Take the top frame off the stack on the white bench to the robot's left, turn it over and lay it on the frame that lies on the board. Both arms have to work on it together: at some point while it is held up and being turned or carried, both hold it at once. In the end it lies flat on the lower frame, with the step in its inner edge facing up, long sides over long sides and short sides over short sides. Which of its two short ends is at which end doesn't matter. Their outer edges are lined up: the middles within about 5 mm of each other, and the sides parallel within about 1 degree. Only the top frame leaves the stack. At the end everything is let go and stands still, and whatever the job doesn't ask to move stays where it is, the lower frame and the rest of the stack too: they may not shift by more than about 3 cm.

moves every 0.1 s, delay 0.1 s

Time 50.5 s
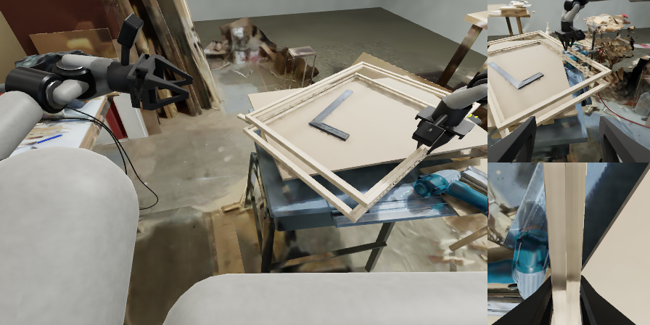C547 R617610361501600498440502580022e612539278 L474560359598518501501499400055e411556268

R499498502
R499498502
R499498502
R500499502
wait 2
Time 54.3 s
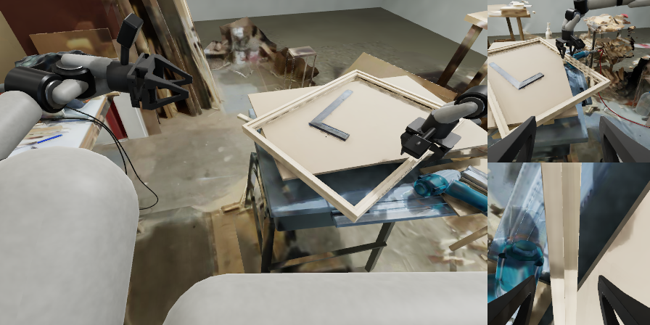C547 R615619362499600501440498580055e612542278 L473560359598518501501499400055e411556268

R500457495
R500441493
R502439488
R499453471
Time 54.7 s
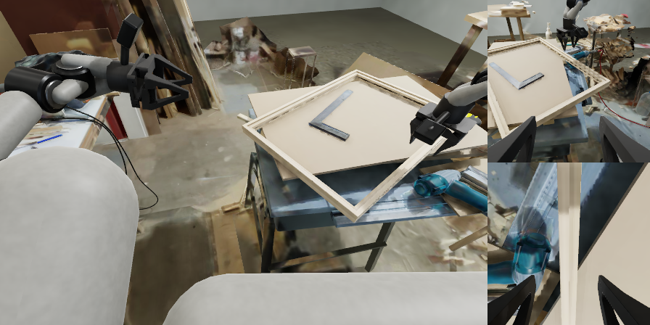C547 R613604359499600501439499579055e614533273 L473560359598518501501499400055e411556268

R498463461
R500480474
R504490493
R499497502
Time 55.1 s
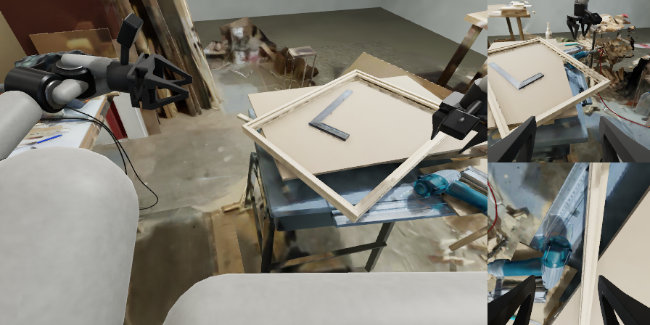C547 R613592347501600500439501579055e617521263 L473560359598518501501499400055e411556268

R498499502
R498499501
R498499501
R498498501
hold
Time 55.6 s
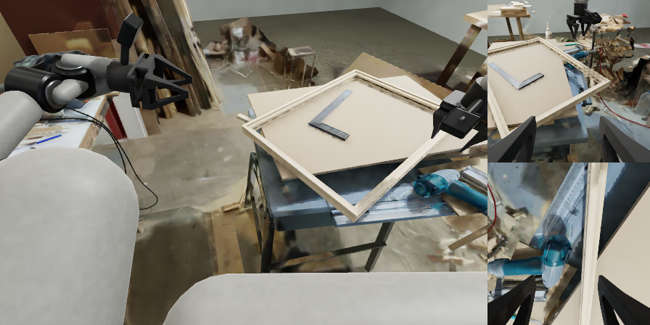C547 R613592348500600501440500580055e617521262 L473560359598518501501499400055e411556268

hold
hold
hold
hold
